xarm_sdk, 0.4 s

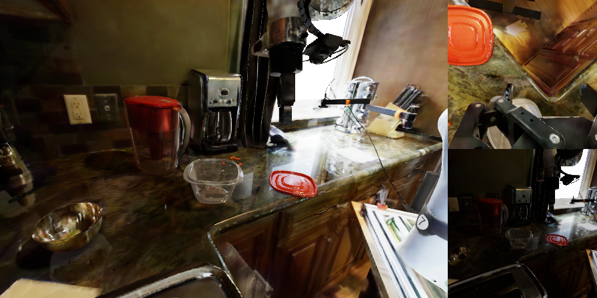R -14 395 252, -15 -15 -98, -97 -14 18, 87. Camera -506 374 366, 87 31 -37, 35 -94 4
arm.set_servo_cartesian([-14.0, 394.6, 251.6, 169.8, -7.2, -80.4])
arm.set_gripper_position(836)

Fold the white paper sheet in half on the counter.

arm.set_servo_cartesian([86.2, 319.8, 297.5, 169.8, -3.8, -73.2])
arm.set_gripper_position(724)
